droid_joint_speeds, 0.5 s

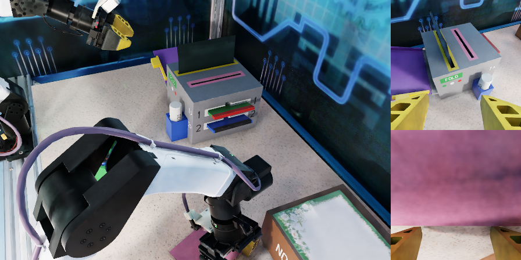R joints 13 117 79 -51 18 -96, 379 -271 14, 9 -30 -95, 94 34 -2, 65. L joints 5 56 50 -21 24 12, 330 264 261, 84 -34 -43, -38 -93 0, 49. Camera 160 -514 658, 32 67 -67, 91 -41 3

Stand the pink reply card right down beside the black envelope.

[0.18, -0.04, -0.06, 0.06, 0.00, -0.14, 0.30, 0.00, 0.00, 0.00, 0.00, 0.00, 0.00, 0.46]
